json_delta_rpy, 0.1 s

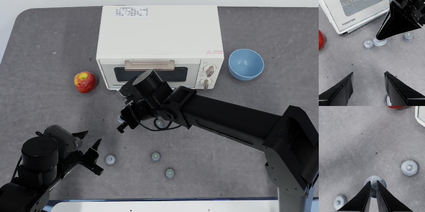R 309 123 93, 16 66 -73, 74 -57 -35, 8. L 228 204 137, 71 -37 -59, -53 -84 -11, 40. Camera 5 23 779, 44 0 -90, -2 -100 -1

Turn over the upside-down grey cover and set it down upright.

{"right": {"position": {"x": -1.6, "y": 8.2, "z": -13.6}, "rotation": {"roll": -1.7, "pitch": -4.4, "yaw": 0.6}, "grip": 0.00}, "left": {"position": {"x": -2.7, "y": 9.8, "z": -6.1}, "rotation": {"roll": -0.5, "pitch": 1.8, "yaw": -1.2}}}
